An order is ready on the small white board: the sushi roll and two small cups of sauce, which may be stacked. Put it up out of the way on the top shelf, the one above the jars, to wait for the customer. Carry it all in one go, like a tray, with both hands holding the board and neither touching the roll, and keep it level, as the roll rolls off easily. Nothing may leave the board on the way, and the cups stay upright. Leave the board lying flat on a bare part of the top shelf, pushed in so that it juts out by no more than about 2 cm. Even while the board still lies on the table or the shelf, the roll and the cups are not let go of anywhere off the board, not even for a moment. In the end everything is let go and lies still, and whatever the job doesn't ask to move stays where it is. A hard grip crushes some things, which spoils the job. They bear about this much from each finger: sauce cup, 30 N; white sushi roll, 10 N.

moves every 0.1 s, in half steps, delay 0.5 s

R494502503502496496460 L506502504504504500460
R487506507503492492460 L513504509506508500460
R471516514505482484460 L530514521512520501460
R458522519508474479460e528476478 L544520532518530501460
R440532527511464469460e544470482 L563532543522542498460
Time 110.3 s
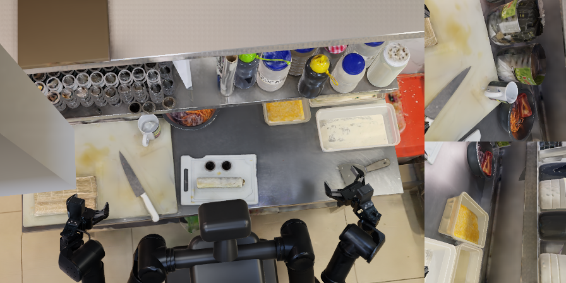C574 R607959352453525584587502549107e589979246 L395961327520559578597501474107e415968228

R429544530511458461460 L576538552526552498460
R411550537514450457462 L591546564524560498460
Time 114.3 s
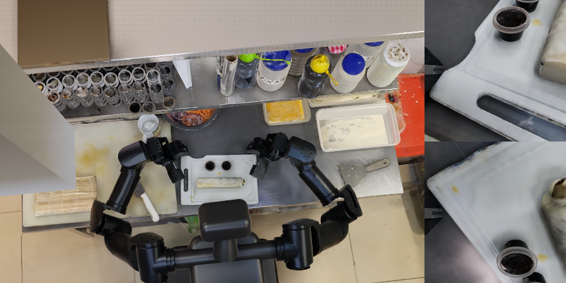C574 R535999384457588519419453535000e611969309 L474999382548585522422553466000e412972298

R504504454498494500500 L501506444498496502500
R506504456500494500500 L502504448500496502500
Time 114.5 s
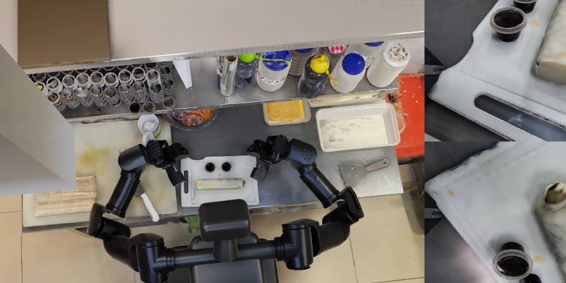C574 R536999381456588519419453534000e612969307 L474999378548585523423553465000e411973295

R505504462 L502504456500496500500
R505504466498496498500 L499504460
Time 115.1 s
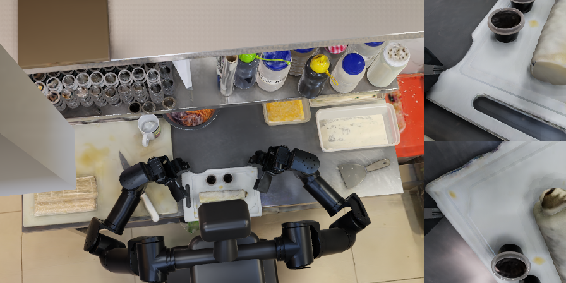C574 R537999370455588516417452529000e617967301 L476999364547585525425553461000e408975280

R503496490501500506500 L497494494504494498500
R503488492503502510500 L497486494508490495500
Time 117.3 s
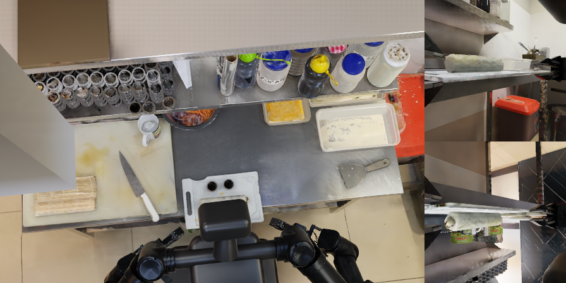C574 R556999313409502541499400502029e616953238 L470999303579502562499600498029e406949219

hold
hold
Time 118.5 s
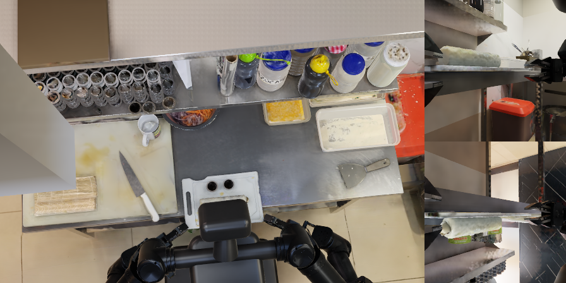C574 R548999318408501540499400500030e614958241 L476999309580501560499600500029e407956223

R498498502502500500490 L500500502500500500489
R500500500500500500493 L500498500500500500493
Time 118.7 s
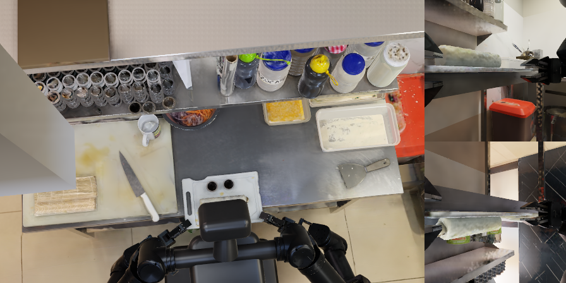C574 R545999320408501539500400500027e613960241 L478999311580501560499600500026e408958223

R500500500500500500493 L500498502500500500493
R500500500500500500493 L502498502500500500493
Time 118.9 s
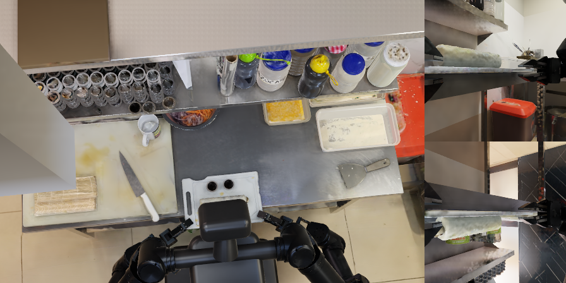C574 R544999320408501540500400501011e613961242 L479999312580500560500600500011e409959224

hold
hold
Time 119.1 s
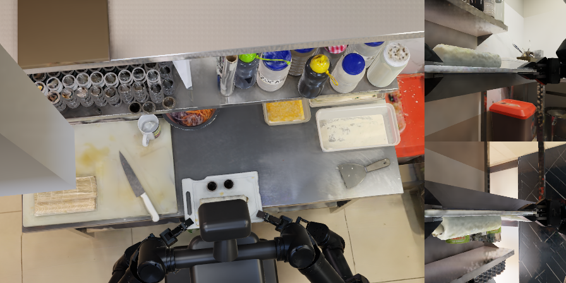C574 R544999320408500540500400500008e613961242 L479999312580500560500600500008e409959224

hold
hold
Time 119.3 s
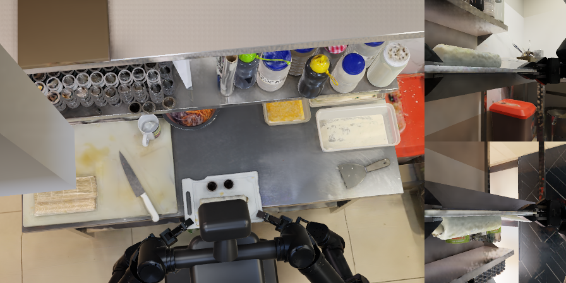C574 R544999320408500540500400500008e613961242 L479999312580500560500600500008e409959224

R498496500 L500494500
R498492500 L500490500
R498480500 L500480502
R500470504 L502470504
R501456512 L501456512
R500448520 L502448520
R501436530 L501436532
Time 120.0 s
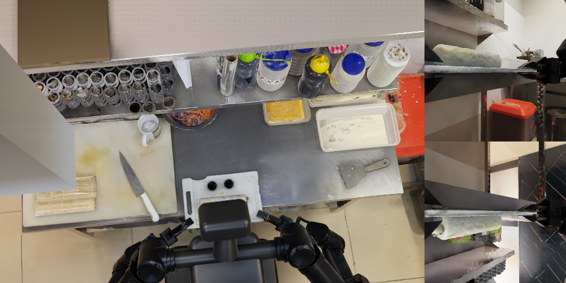C574 R544999320408500540500400500008e613961241 L479999312580501560499600499008e409958224

R501428538 L503428538
R502414550 L504414550
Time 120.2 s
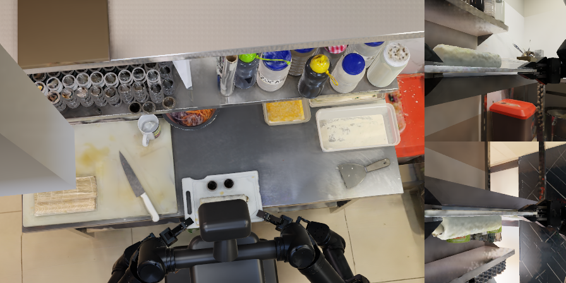C574 R544999321408501540500400500008e613959241 L479999313580501560499600499008e408957223

R503406558 L505404559
R505392565 L504392567
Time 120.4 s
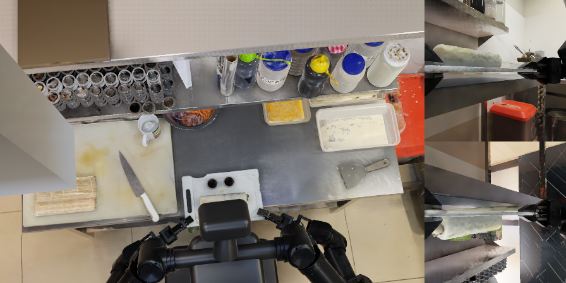C574 R544999323408501540500400501008e615958241 L479999315580501560500600499008e406955223

R504386567 L504384569
R503380562 L503380564506502500493
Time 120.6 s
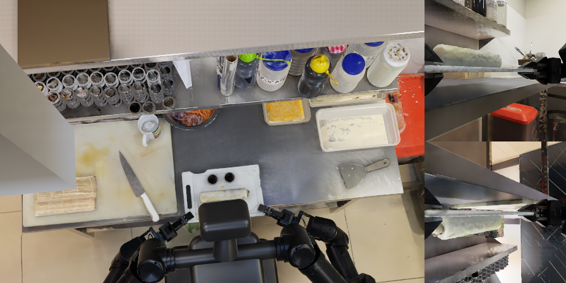C574 R544999327408501540500400501008e617957242 L479999319580501560500600498008e405954224

R501380556 L503378558506502500493e462490547
R502380546 L502378546
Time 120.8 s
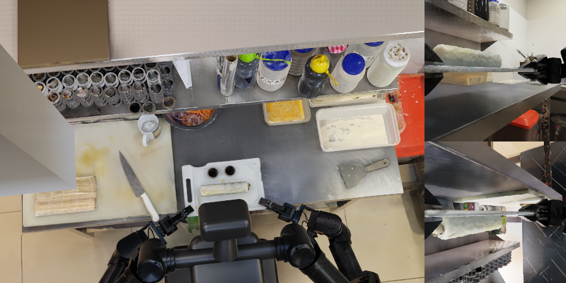C574 R545993333408501540500400502008e619955245 L480993325580502560500600498008e402953226

R503380536 L503378538
R502380524 L502380526
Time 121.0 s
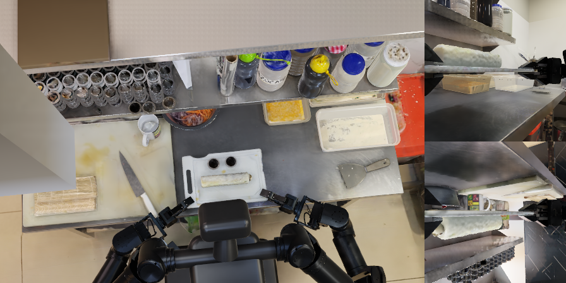C574 R545982340408501540500400502008e623953249 L481982332580502560500600497008e400953229

R500380518 L500380520
R499382508 L499380510
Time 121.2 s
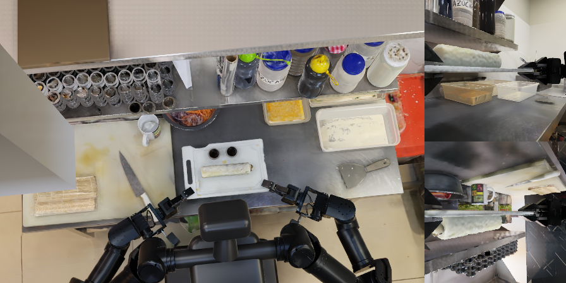C574 R546970345408501540500400502008e627951253 L481970338580502560500600498008e396952233

R500382502 L498378504
R500380500 L498378502
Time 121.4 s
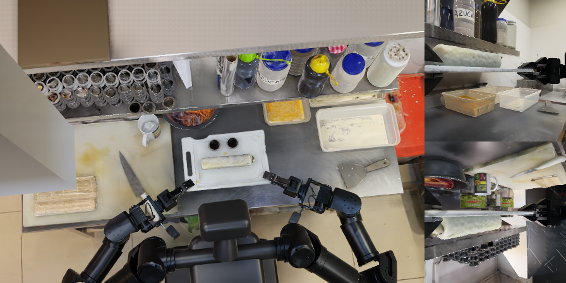C574 R546958349408501540500400502008e630948256 L481958342580501559500600498008e393951237

R500380500 L498378502506498500493
R500380500 L498378504506498500493
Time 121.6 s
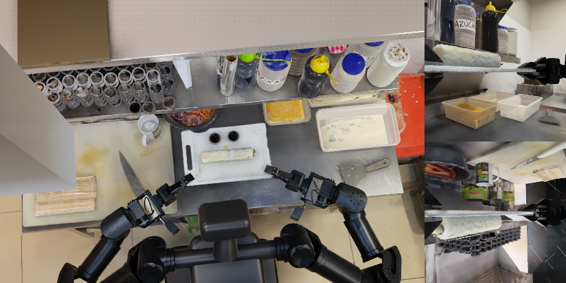C574 R546946351408501540500400502008e632945258 L481946344581501559500600498008e391950240

R500380500 L498378504506498500493
R500378500 L498376504508498501493
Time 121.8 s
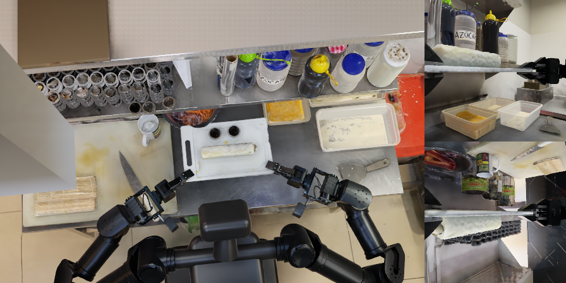C574 R546934352408501540500400502008e634942260 L482935344581502559500600497008e390949243

R498378500 L496376502508498503493
R498376500 L496374502508498503493
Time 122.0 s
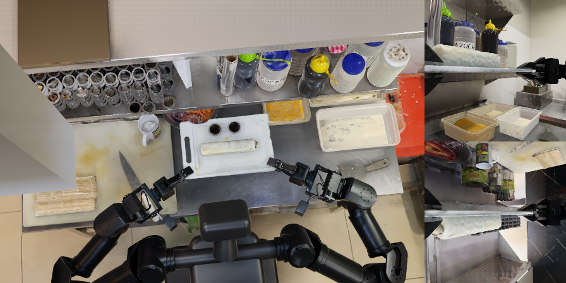C574 R546923352408501539500400502008e635940261 L482923344581502559500600497008e387947247

R500376498 L496372502508498503493
R500376498506502500493 L498372502508498501493
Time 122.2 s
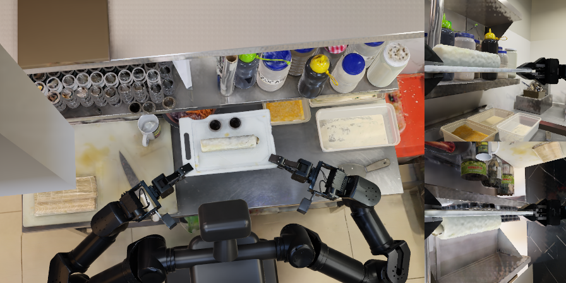C574 R546911352408501539500400503008e636938264 L482912344581502559500600497008e385944253

R500374498506502500493 L496372502506498500493
R500374498 L496372500506498500493
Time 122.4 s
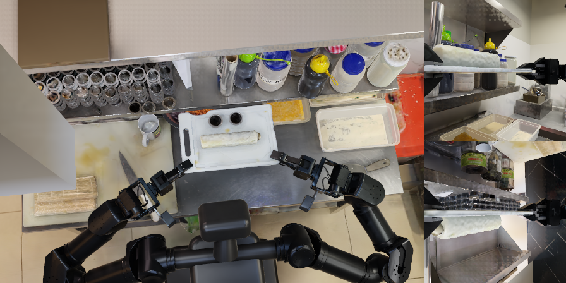C574 R546900352408501539500400503008e638935269 L482900344581501559501600497008e381938259

R500374498 L496372500506498500493
R500374498 L496372500506498500493
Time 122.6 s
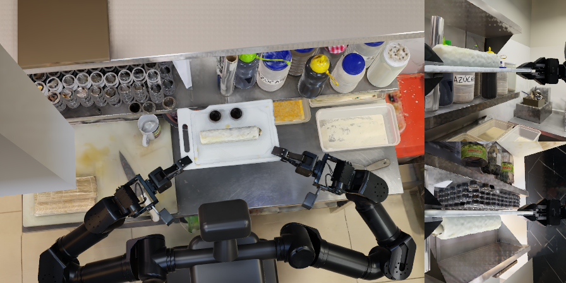C574 R546888352408501539500400503008e640931274 L482888344581502559500600497008e379928264

R500374498 L496372500506498500493
R500374498 L496372500
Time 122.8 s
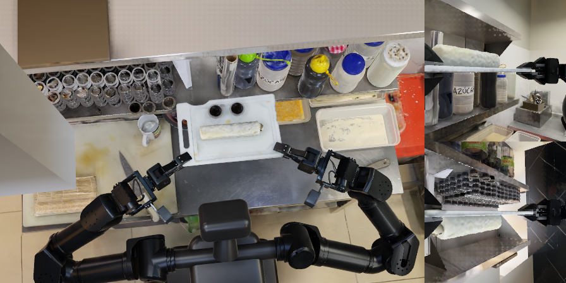C574 R546876352408501540500400503008e641926279 L482877344581502559500600497008e378917266

R500374498 L496374500
R500376498 L496374500
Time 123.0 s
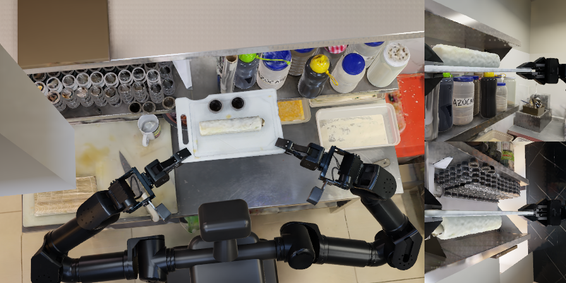C574 R546865352408501540500400502008e641920285 L482865344581502559500600497008e378907267

R502378498 L498376500
R502390498 L498390500
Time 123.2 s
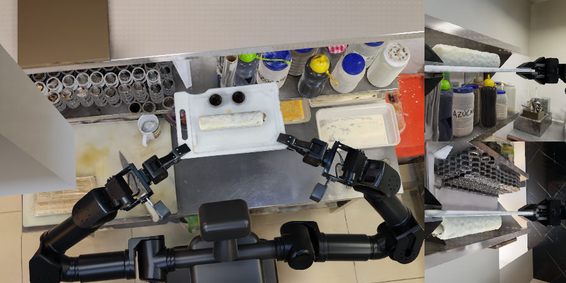C574 R546853352408501540500400502008e641913290 L482853344581501559500600498008e380898267

R500402496 L496402500
R500424498 L496422502
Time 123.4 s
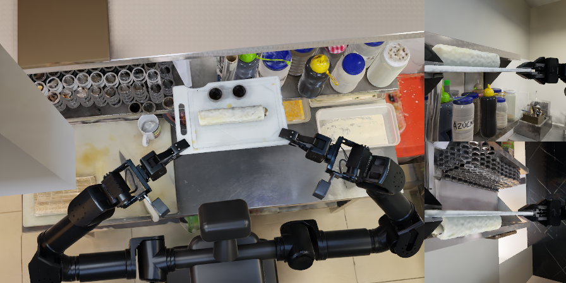C574 R546841352408501540499400502008e639905295 L482841344581501559500600498008e383889267

R502436498 L496436500
R502456498 L496456502
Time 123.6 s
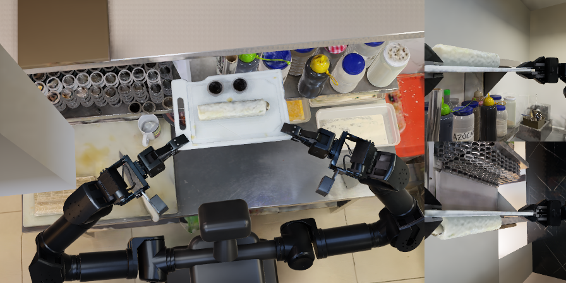C574 R546829352408501540499400501008e637897298 L482830344581501559499600498008e386881267

R502470498 L496468502
R502484498 L498482502
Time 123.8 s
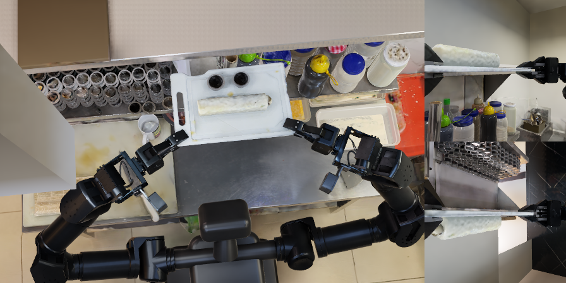C574 R546820352408501540499400501008e634891301 L482820344581501559499600499008e389876268

R502490498 L496490500
R502494498 L496494500
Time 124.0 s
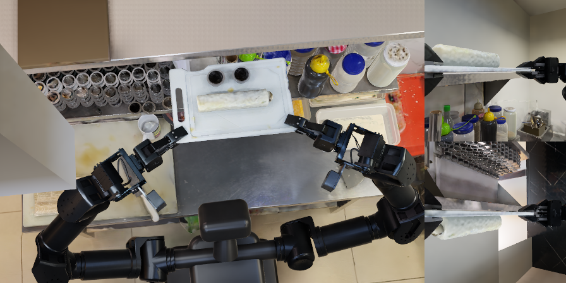C574 R546814352408501540499400501008e632887302 L482814344581501559499600499008e391872268

R502494498 L496494500
R502494498 L496494500
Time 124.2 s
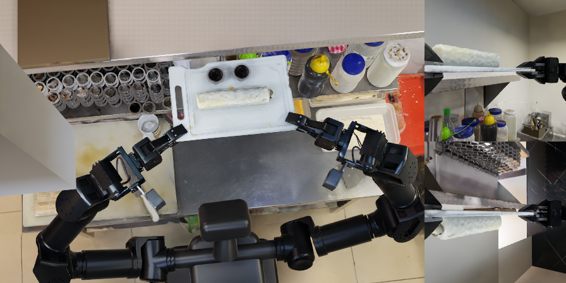C574 R546812352408501540499400500008e631885303 L482812344581501559499600499008e393871268

R502494498 L496494500
R502496498 L496494502
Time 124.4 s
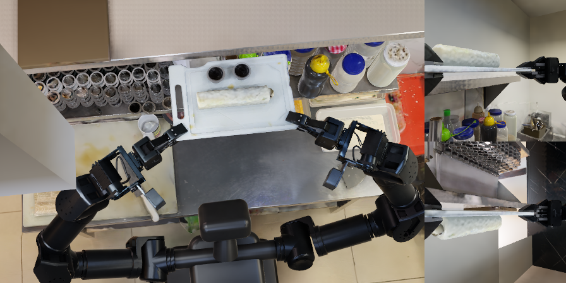C574 R546811352408501540499400501008e631884303 L482811344581501559499600499008e393870268

L498496502
L498496502
L498496502
L498498502
hold
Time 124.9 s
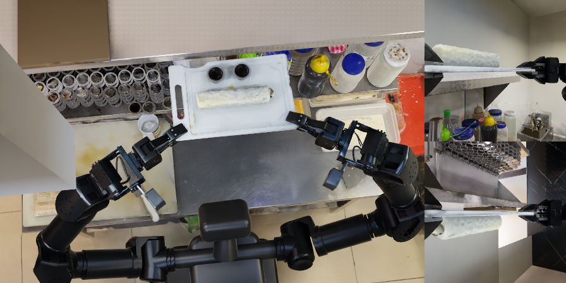C574 R546811352408501540499400500008e631884303 L482811344581501559499600500008e393870269

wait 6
R500500504 L498498506
R499500508 L497498510
R499500518 L497500518
R498502526 L496500526
R497502538 L493502538
R496502544 L492502546
R495504556 L491502555
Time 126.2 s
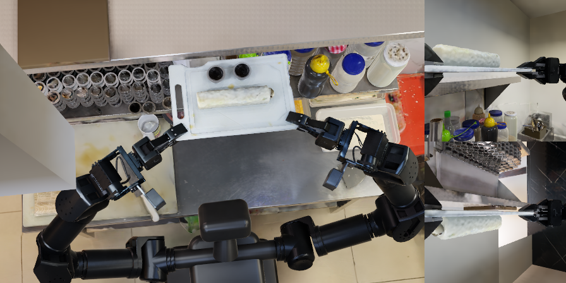C574 R546810352408500540500400500008e631884303 L482810344581500559499600500008e393870269

R495504564 L491502563
R492504574 L490504573
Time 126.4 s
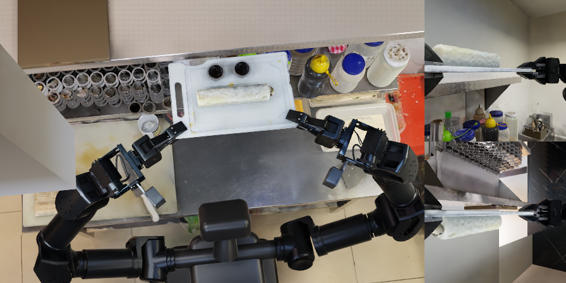C574 R545810354408500540500400499008e630884304 L482810346581500559499600501008e394869270

R491504580 L489504579
R491506582 L487504583
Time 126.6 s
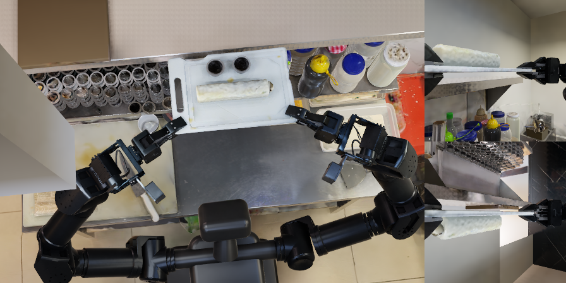C574 R545810358408500540500400499008e629883306 L481810350581500559499600501008e394869272

R491506584 L487504583
R491508582 L487508581
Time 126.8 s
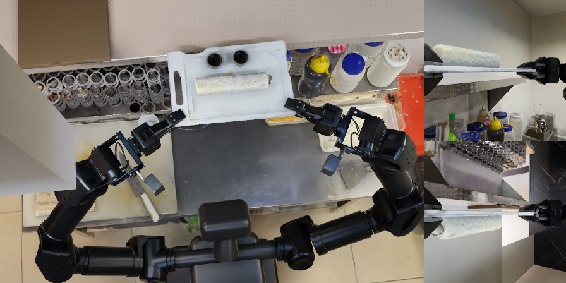C574 R544810364408500540500400499008e627881308 L481810356581500559499600501008e396867275

R492510578 L489510579
R492516568 L490516569
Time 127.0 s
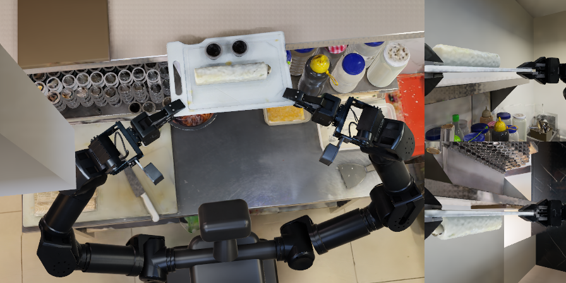C574 R544810371408500540500400499008e625880311 L480810363581500559499600501008e398866279

R493522562 L491520561
R494526550 L492524549
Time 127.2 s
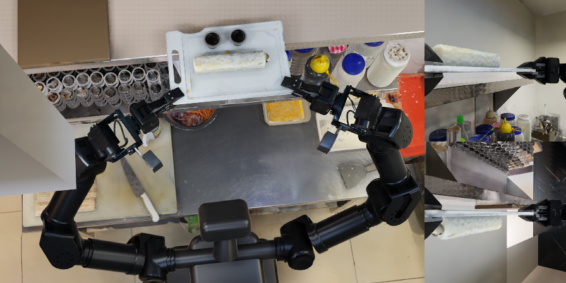C574 R543810379408500540500400499008e622878315 L479810371581500559499600501008e400865284

R494530544 L492528544
R497526532 L493526532
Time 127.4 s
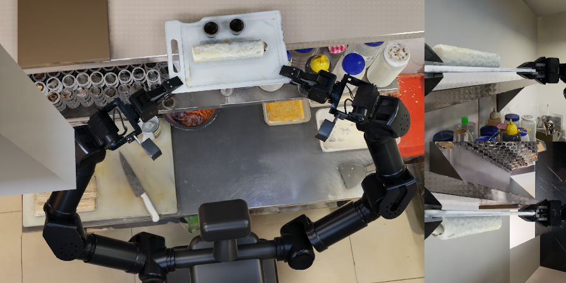C574 R542810386408500540500400499008e618877319 L478811378581500559499600501008e402864288

R498524526 L494522526
R499518514 L495516514
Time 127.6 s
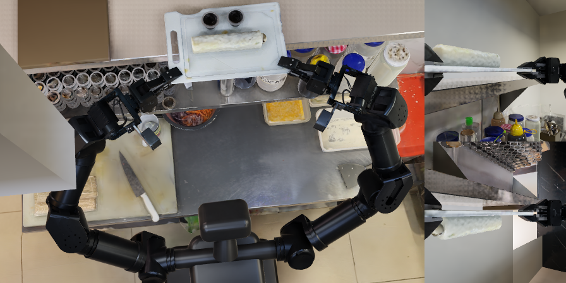C574 R541812392408500540500400499008e616876322 L478812384581500559499600501008e404864292

R499516508 L495514508
R500512502 L498510502e492512505
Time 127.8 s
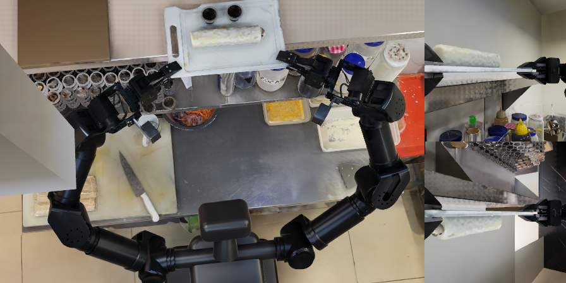C574 R541815396408500540500400499008e614877324 L477815388581500559499600501008e404865295

R500510502 L498508502
R500506500500500500514 L498504500498502498514
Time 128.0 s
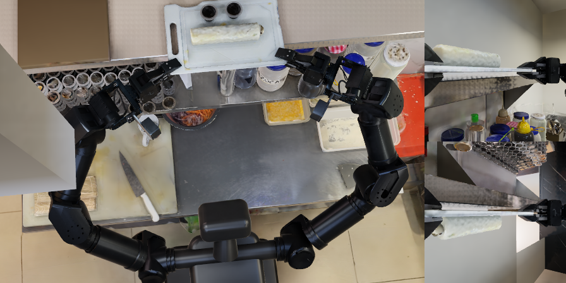C574 R541817398408500540500400499008e614877325 L477817391581500559499600500008e405865296

R500502500500500500512 L498500498498502498511
R500502500498500500509 L498500496500502500508
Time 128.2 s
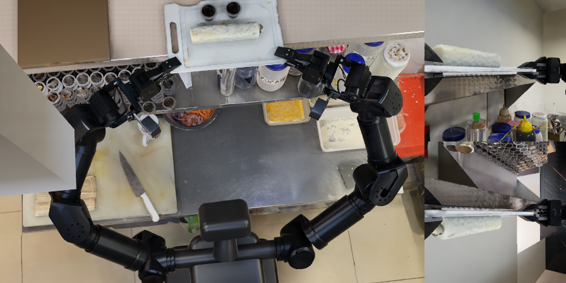C574 R541818399408500540500400500008e614878325 L477818391580500559499600500008e404866297

R494504500 L506504495
R492506497 L508504497
